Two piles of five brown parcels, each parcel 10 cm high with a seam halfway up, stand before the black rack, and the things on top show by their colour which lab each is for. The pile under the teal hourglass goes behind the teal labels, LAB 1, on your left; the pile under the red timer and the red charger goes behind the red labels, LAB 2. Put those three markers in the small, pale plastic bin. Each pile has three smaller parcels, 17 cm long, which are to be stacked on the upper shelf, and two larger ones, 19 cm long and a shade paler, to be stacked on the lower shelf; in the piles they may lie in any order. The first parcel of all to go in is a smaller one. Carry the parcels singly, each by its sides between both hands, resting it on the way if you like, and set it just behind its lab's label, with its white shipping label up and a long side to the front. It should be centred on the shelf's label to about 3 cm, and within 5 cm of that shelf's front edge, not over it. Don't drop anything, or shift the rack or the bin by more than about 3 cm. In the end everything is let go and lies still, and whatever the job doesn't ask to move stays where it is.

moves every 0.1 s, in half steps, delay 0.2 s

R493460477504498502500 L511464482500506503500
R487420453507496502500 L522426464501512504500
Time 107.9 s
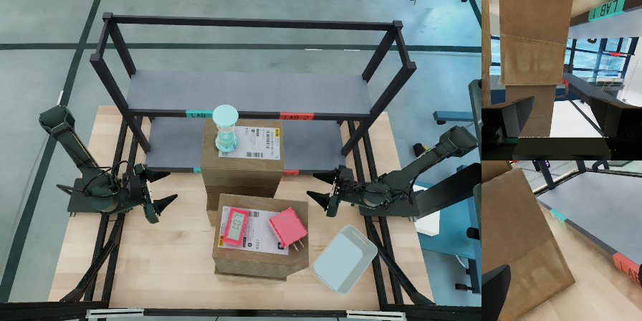C564 R562722337410522537542533584080 L455713332593504537463514592080

R483400442510496502500 L527406455501516504500
R483402442508496500500 L527408455501516504500
R483402442510496502500 L527410455502518506500
R482402441511496501500 L527410455501518504500
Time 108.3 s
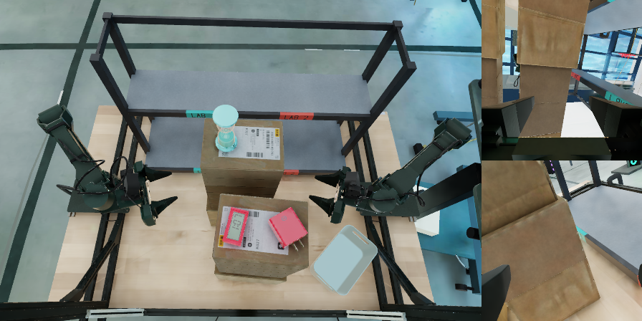C564 R558705327408519535539528587080 L459697325596506528471513595080

R482404441510496502500 L527412452501516504500
R482404441510496502500 L527412449502516506500
R482404438510494502500 L527412449504516507500
R482404438511496501500 L529416445504518507500
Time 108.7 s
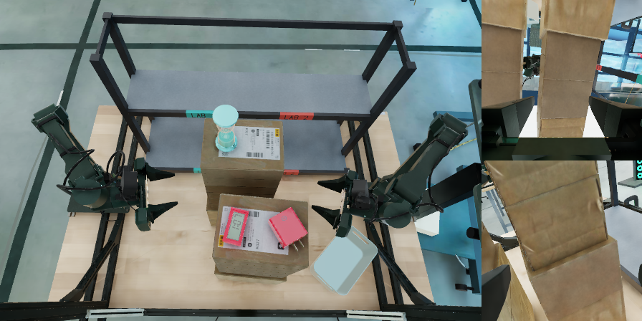C564 R555688316407516534537523590080 L464681316598509518481511598080

R482406438511494501500 L530414449502516506500
R484404440510494502500 L531418448504518504500
R482406438511496503500 L534418448505518506500
R482406438511498503500 L536418447505518506500
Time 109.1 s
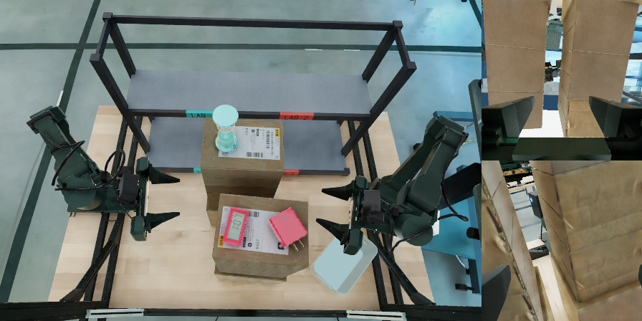C564 R551667301406512531532515593080 L471662304599514505494507600080

R476404441511498503500 L541418450504516504500
R472406442511496501500 L547418453504516504500
R462406445510500502500 L552422456504518504500
R458408447510502502500 L556424461505518503500
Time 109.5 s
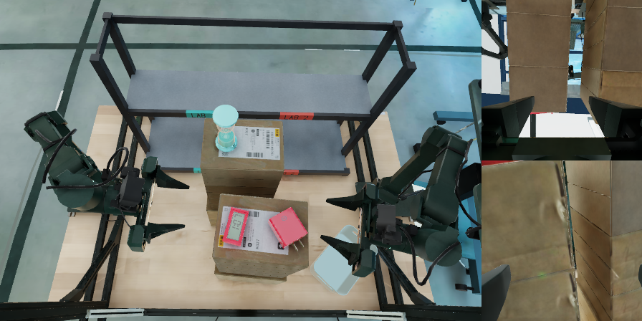C564 R547650290405508530530509595080 L478648295598517495504504600080

R446414454510504502500 L562426461505518503500
R436418461511508503500 L565430461505518503500
R457452479505506503500 L539460478503510503500
R486484494 L513488494
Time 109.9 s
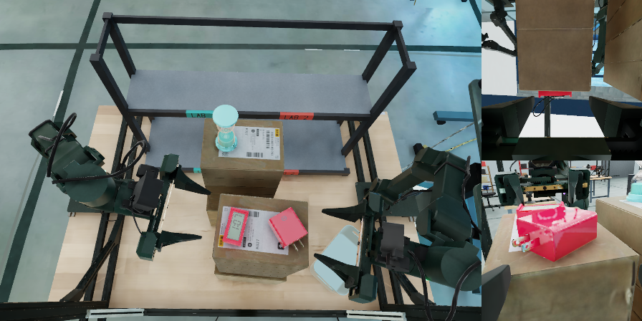C564 R535631279406504532533503594080 L491631286596521483518501598080

hold
hold
hold
hold
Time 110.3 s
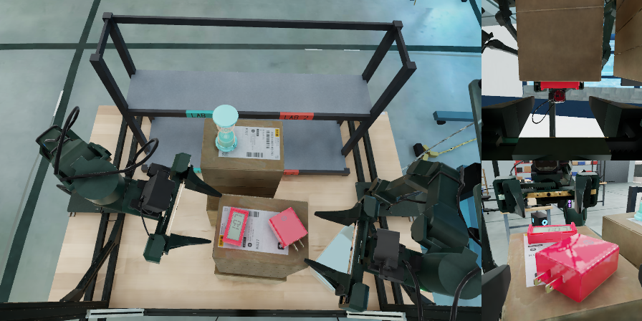C564 R533629278406504533533502594080 L493630285596522481519500598080

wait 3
R489504502501502499500
R477508507503504500500
R471510510503506500500
R471508507503506500500
R475506509503504500500
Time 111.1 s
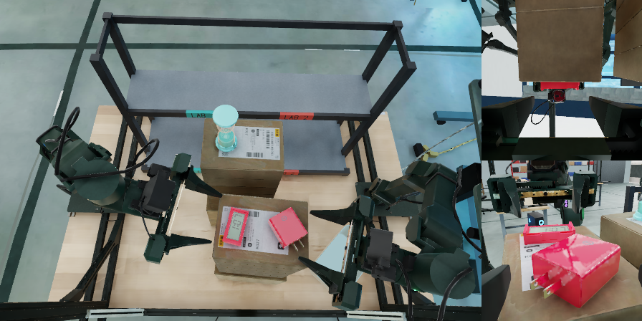C564 R529630279407503536536500593080 L493630285596522481519500598080

R476508506
R474512507
R474512510
R483510505500500500460
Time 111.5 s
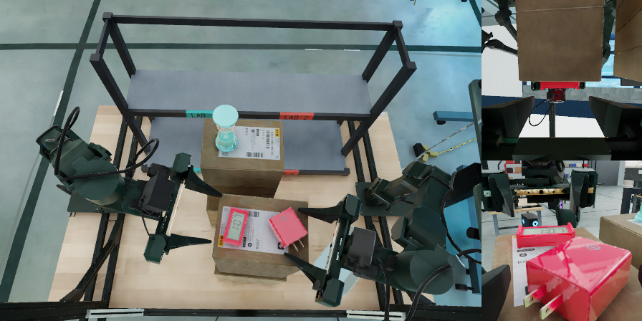C564 R524631281407503537537500593080 L493630285596522481519500598080

R494506502503502500460
R500504500503502500460
R497506500501500499468
R497504500501500499480
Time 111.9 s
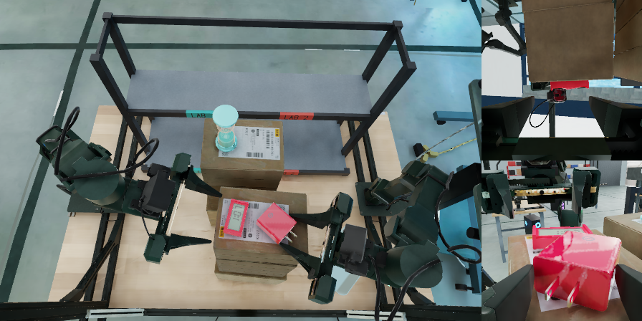C564 R522632281407502537537501593045 L493630285596522481519500598080

R497506500501502499483
R497506500501502499484
R497506500501500499484
R509488495
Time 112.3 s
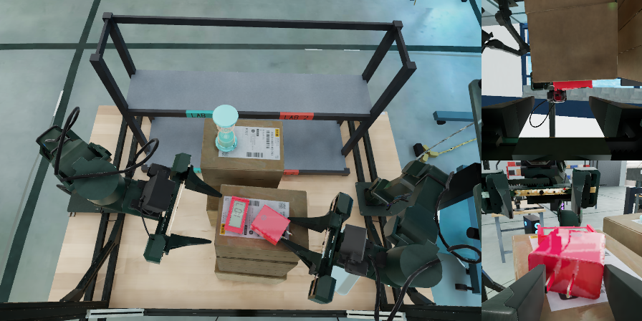C564 R522632281407502537537501593036 L493630285596522481519500598080

R520472493
R545454479494490505490
R566444466488478511490
R573440459485472513490
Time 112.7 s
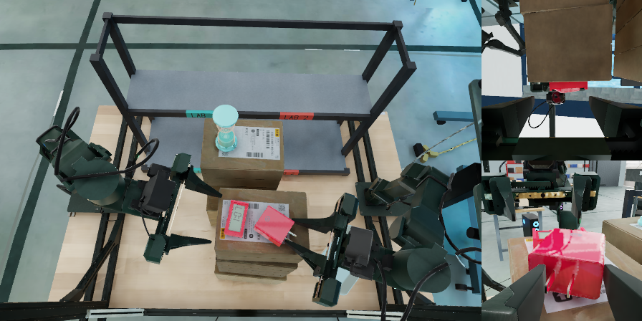C564 R526628279407502536536500593036 L493630285596522481519500598080

R573438462484470512490
R570444462484470512490
R570442464482470510490
R542464478490482506490
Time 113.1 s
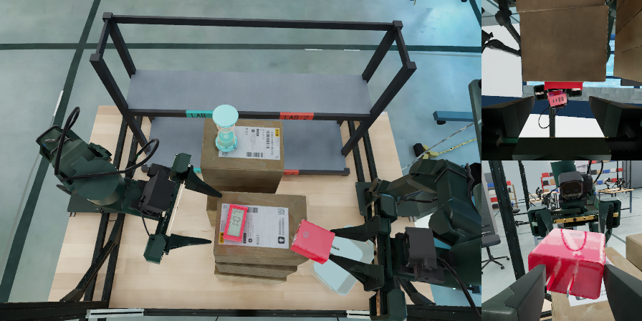C564 R541616271401497516516513598036 L493630285596522481519500598080

R513488494496494501490
R499500501
hold
hold
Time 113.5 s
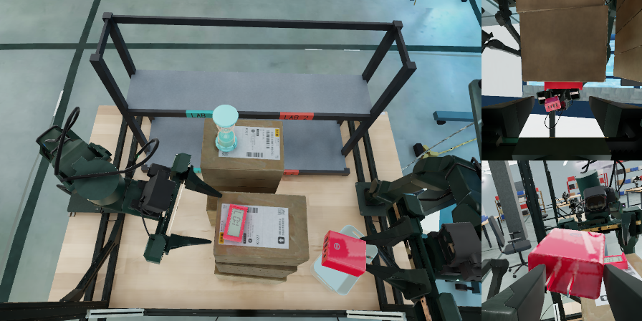C564 R546611268400495508507518598035 L493630285596522481519500598080

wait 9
R499504496
R496512490500496500490
R490530480502492496490
R486548469500486492490
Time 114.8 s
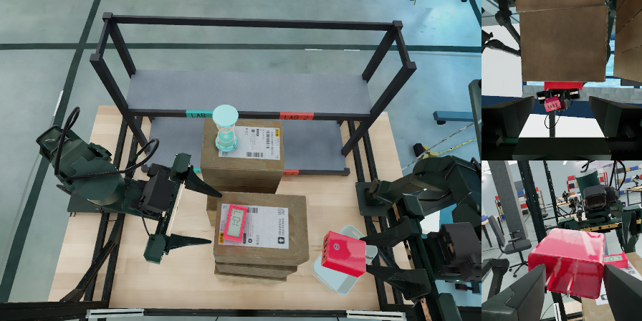C564 R546612267400495508507518598035 L493630285596522481519500598080

R482564462496484487490
R483582457495480483490
R484602455497478476490
R487620458496478469490
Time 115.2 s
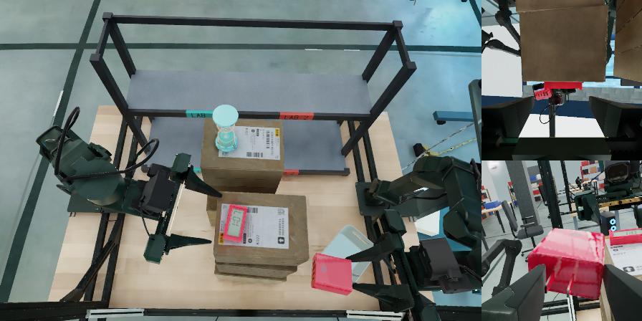C564 R543625260400504497498519598035 L493630285596522481519500598080

R494638463494480463490
R501654475491484457490
R511668485492488449490
R523674501491494441490
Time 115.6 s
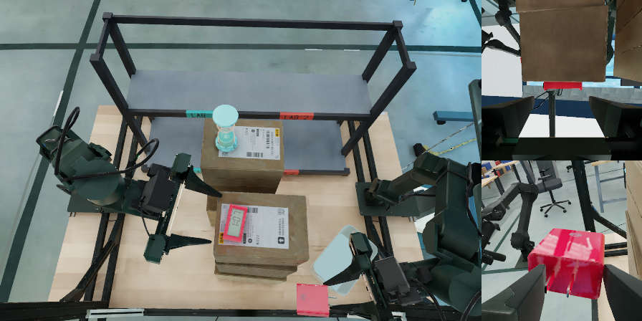C564 R542652253406528483490525596035 L493630285596522481519500598080

R536678513491502436490
R549678528492510434490
R563670543493516432490
R573660552494522433490
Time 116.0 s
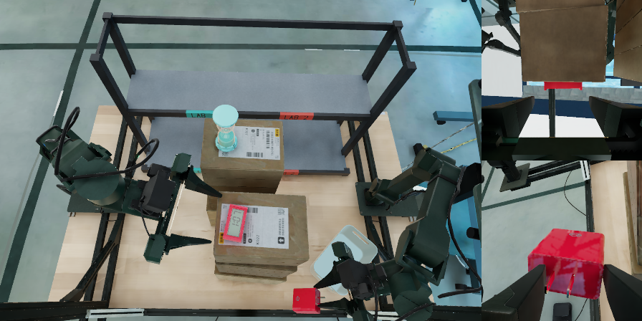C564 R549687255425564481504533594035 L493630285596522481519500598080

R581644561495528435490
R587630567501532438490
R588610569503534441490
R585592566506536447490
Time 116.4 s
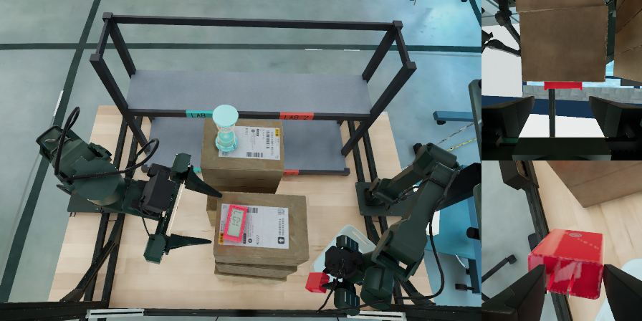C564 R566716268458590490536527589035 L493630285596522481519500598080

R581576561507536454490
R575564557509532459494
R560542543507526469500
R544528531504518478500
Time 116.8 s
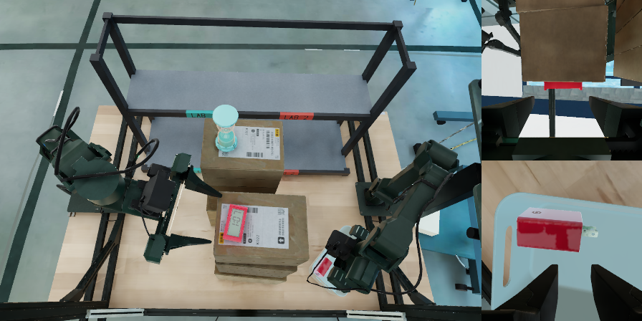C564 R582731280488599501562507578020 L493630285596522481519500598080

R500500500500500500500
R500500500500500500500
R504502504
R507506507502504496500
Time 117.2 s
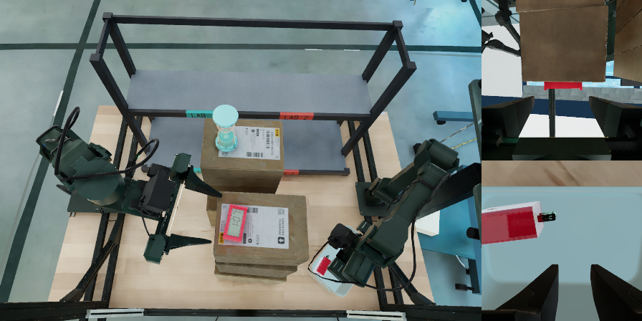C564 R586733282495600503567501574020 L493630285596522481519500598080

hold
hold
hold
hold
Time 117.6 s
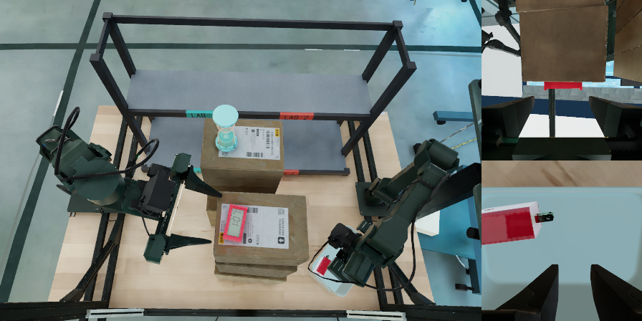C564 R587734283497600504568500573020 L493630285596522481519500598080

L513504499
L523508498
L530508497
L530510497
L521506500
L519508497
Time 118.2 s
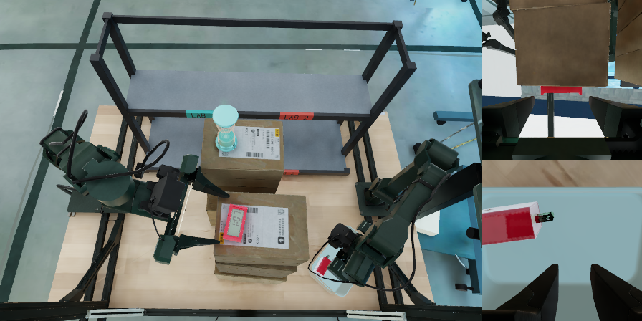C564 R587734283497600504568500573020 L497631285596522482519500598080

L522508494
L529512493
L522510494
L511504498501500501466
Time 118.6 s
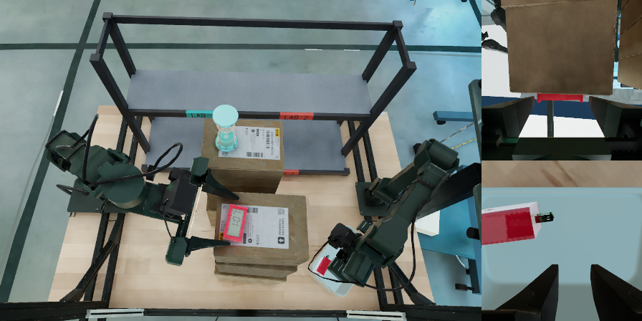C564 R587734283497600504568500573020 L502633284596522482519500598080

L504502499501500501466
L501502499500500500477
L501504499500500500485
L500502500500500500485
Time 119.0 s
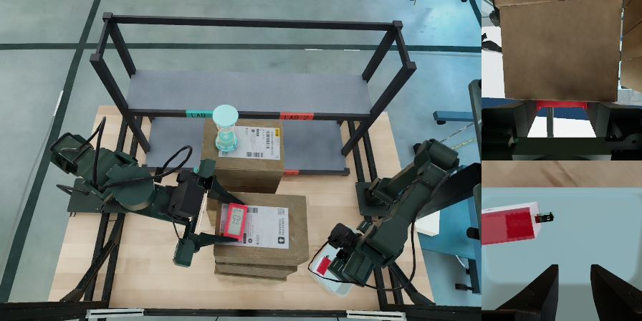C564 R587734283497600504568500573020 L504634284596522482519500598062

L499500499500500500485
L489484502
L477468504
L478470509486494502490
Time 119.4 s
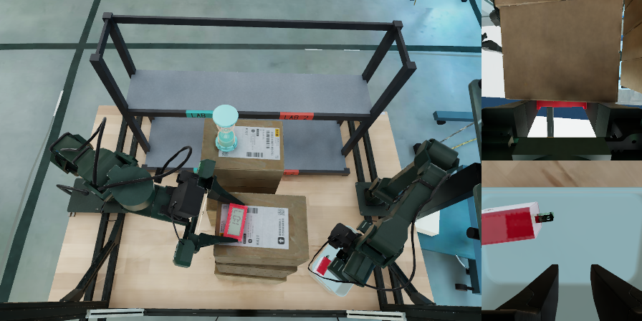C564 R587734283497600504568500573020 L503633283596522481519500598062

L488480511470488503490
L495488510463486504490
L495484510464486502490
L495486510466486501490
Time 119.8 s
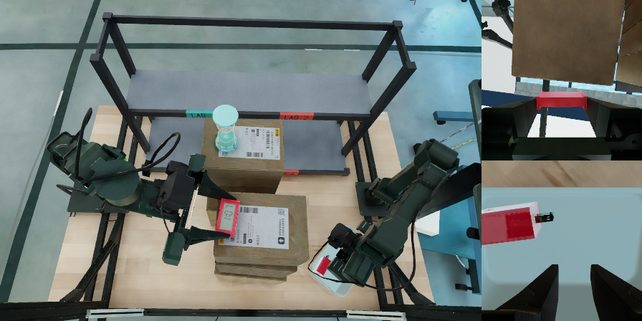C564 R587734283497600504568500573020 L500628285596521484513516598062

L495490510464486502490
L497488511463488501490
L496486514462488499490
L498488513463488498490
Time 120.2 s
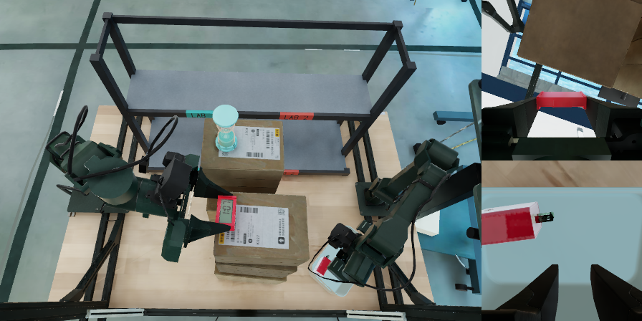C564 R587734283497600504568500573020 L499626286597519488504537593062

L496488514463488498490
L498488513463490498490
L501488513462490499490
L501486516462490499490
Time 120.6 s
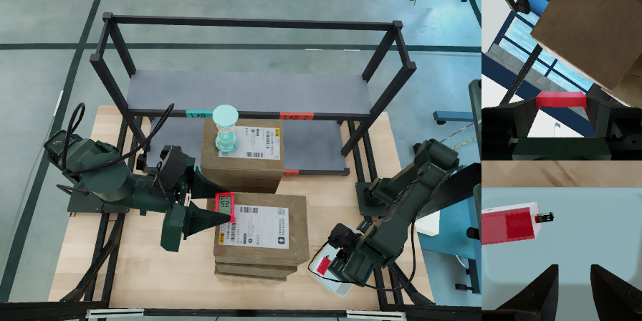C564 R587734283497600504568500573020 L499623289598516491497561579062

L499486514463490498490
L501488513465490497490
L504490513462492496490
L504486513461492495490
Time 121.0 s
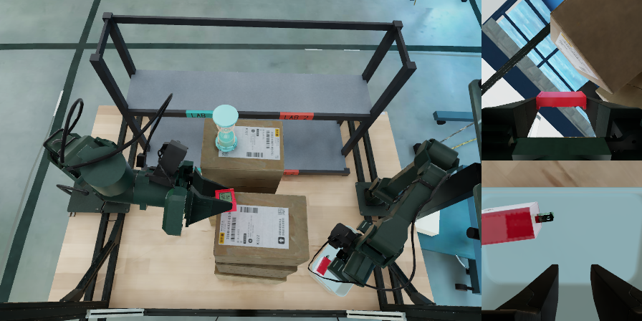C564 R587734283497600504568500573020 L499621291599513495493579561062

L502486514462492496490
L502488514463492495490
L502488514462494494490
L502494509478496496490
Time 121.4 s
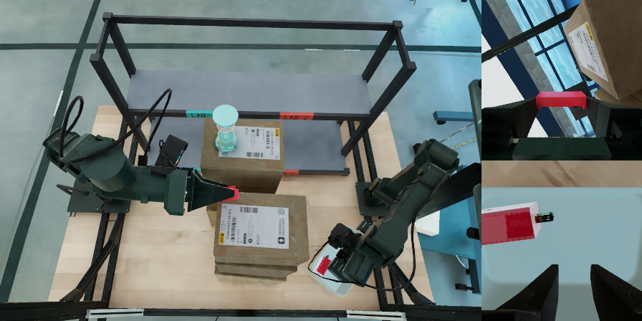C564 R587734283497600504568500573020 L500618293600509497492592537062

L500496503493498498490
hold
hold
hold
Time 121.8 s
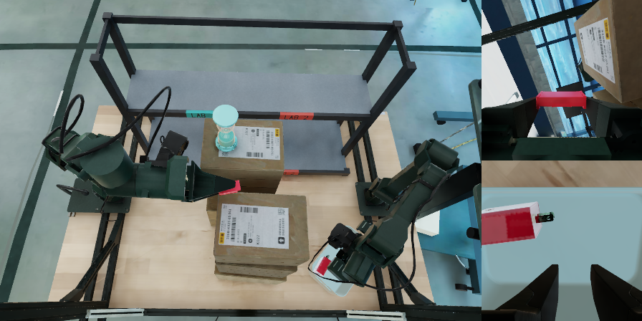C564 R587734283497600504568500573020 L501617295600507499493596527062

hold
R487468506504492513510
R470436511507484523510
R462418515508480530517
R461418516510480532512
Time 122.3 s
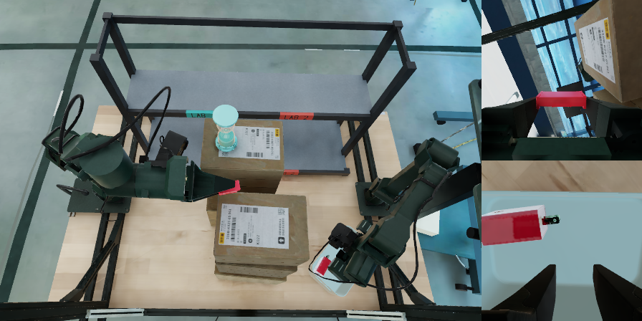C564 R584728284488599505564503577028 L501617295600507499493596527062

R461418513510480532518
R464418514508480530512
R462416515508480530507
R462416515508480530500
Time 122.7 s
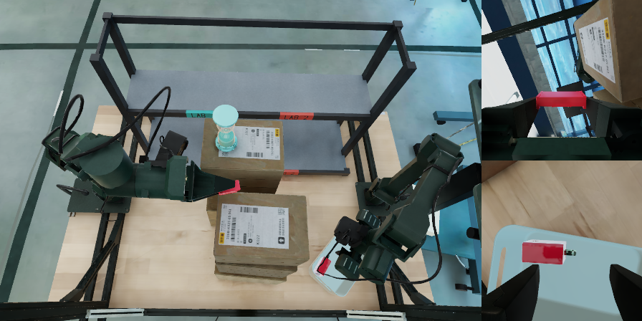C564 R576712287467594508551510586049 L501617295600507499493596527062

R464414516507480532500
R464412514507480532500
R462410515508482530500
R462410515507482532500
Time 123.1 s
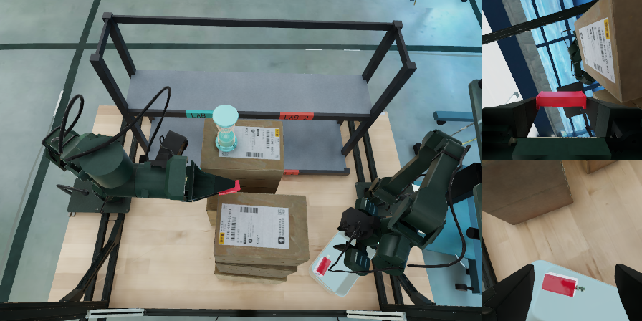C564 R568695290447585506535515592050 L501617295600507499493596527062

R464410514507480532500
R464408514507480532500
R462408515507482532500
R464406516505482533500
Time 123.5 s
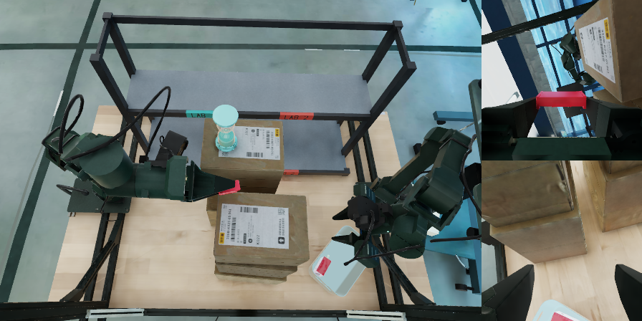C564 R560677293430571501518516597050 L501617295600507499493596527062

R462408515505482533500
R462408515505482533500
R457410515505482533500
R453408513505482533500
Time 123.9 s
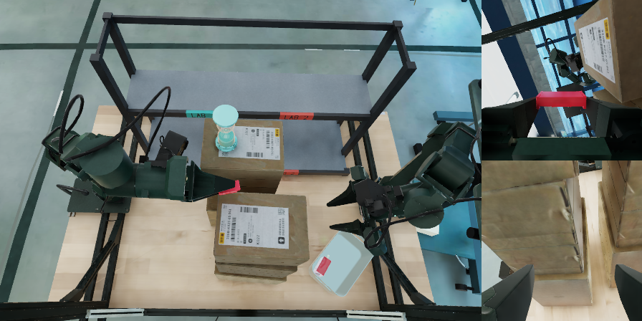C564 R552659296416554494502515599050 L501617295600507499493596527062

R444408510508482533500
R437408508509484535500
R425414506509486535500
R418418504509488535500
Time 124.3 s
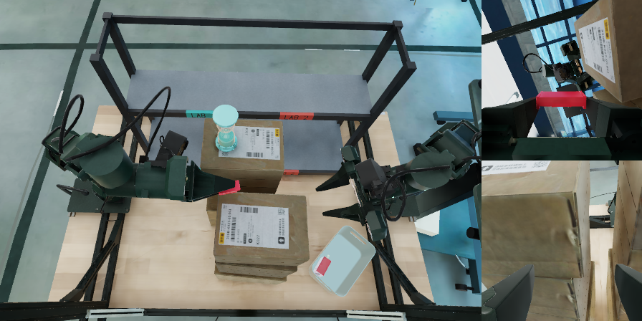C564 R540641298407534485487509599050 L501617295600507499493596527062

R414424499514490533500
R412426501516492534500
R413432502516494534500
R416438502515496532500
